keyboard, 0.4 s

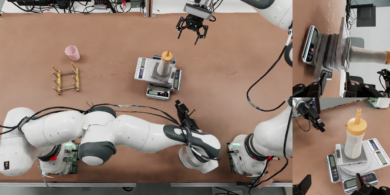R 210 744 597, -27 78 -57, -91 -1 41, 85. L 169 888 304, -33 20 92, -6 -98 19, 39. Camera 1036, 0 93 36, 100 0 0

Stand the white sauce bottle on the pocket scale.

esc
